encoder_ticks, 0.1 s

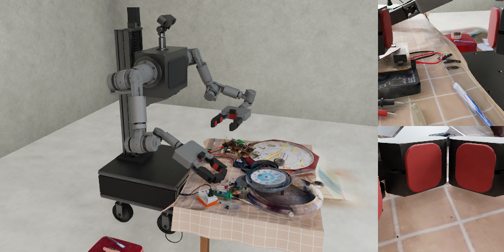R joints -78 73 -2 -94 126 -95 -74, 558 -303 15, 91 -18 -38, -20 -98 0, 1. L joints -106 -68 98 -58 -106 102 107, 395 162 124, -14 -99 -8, -99 15 -5, 106. Torso joints 316. Base. Camera 958 -1795 861, -35 87 -34, 93 37 0
1157,2882,2023,982,3477,972,1202,1,841,1280,3158,1384,837,3209,3267,106,316,0,0,2048

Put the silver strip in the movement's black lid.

1144,2908,2014,997,3463,960,1198,0,841,1280,3158,1384,837,3209,3267,106,316,0,0,2048
